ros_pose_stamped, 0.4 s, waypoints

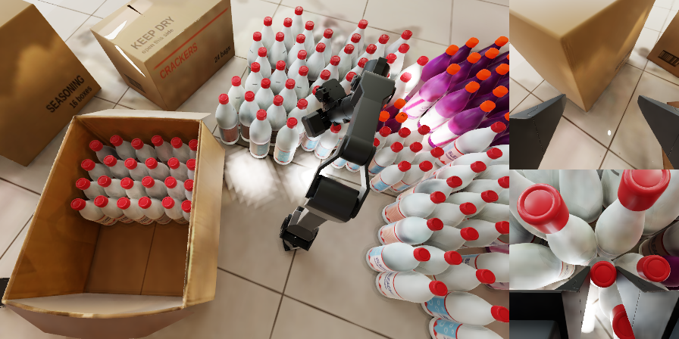R 305 -536 164, 43 20 -88, 35 -93 -4, 25. L 348 397 287, 76 0 -64, 0 -100 -1, 86. Camera -72 -260 757, 39 -8 -92, -18 -98 1
right_pose: {position: {x: 0.3055, y: -0.5363, z: 0.1644}, orientation: {x: -0.954, y: -0.170, z: -0.239, w: 0.062}}
right_gripper: {position: 0.0248}
left_pose: {position: {x: 0.3484, y: 0.3974, z: 0.2870}, orientation: {x: -0.907, y: 0.001, z: -0.421, w: 0.002}}
left_gripper: {position: 0.0857}

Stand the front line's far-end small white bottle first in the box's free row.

right_pose: {position: {x: 0.3031, y: -0.5367, z: 0.1886}, orientation: {x: -0.954, y: -0.169, z: -0.239, w: 0.063}}
right_gripper: {position: 0.0118}
left_pose: {position: {x: 0.3487, y: 0.3968, z: 0.2877}, orientation: {x: -0.906, y: 0.002, z: -0.423, w: 0.002}}
